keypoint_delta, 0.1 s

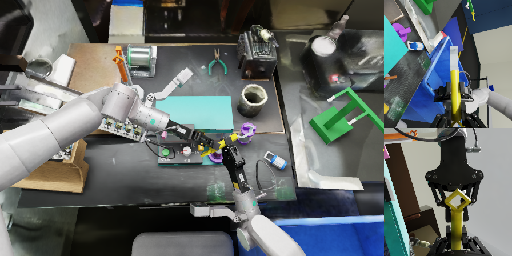R 112 643 251, -33 -41 85, 26 -90 -34, 16. L 75 637 240, 90 35 -26, 26 -91 -33, 16. Camera 865, 3 91 41, 100 -3 0

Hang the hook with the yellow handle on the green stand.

R500500500504486494496514505 L500500500505481493495519507
